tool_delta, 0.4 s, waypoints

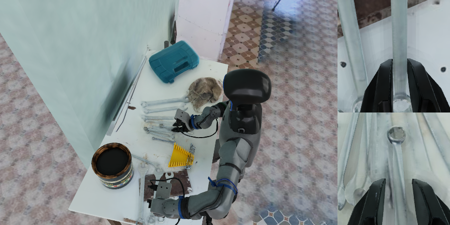R 22 967 659, -77 60 22, 27 -1 96, 25. L -25 959 280, 5 96 27, 98 0 -18, 12. Camera 980, 0 79 61, 100 0 0

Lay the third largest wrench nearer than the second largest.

R498501502499500499499 L496504504498499499488
